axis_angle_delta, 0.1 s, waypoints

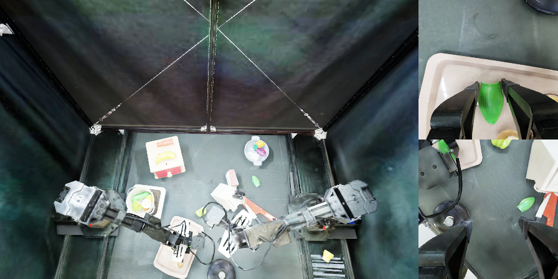R -90 -76 218, 15 21 -97, 82 -57 0, 57. L -120 67 21, -9 -41 -91, -99 14 3, 27. Camera -168 14 1135, 44 -2 -90, 1 -100 2

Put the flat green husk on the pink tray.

right position: 0.1 -0.1 0.0; rotation: -0.67 -0.49 0.56 0.7; gripper: 5.8
left position: 0.0 0.3 -0.5; rotation: 0.88 0.08 0.46 0.5; gripper: 4.1
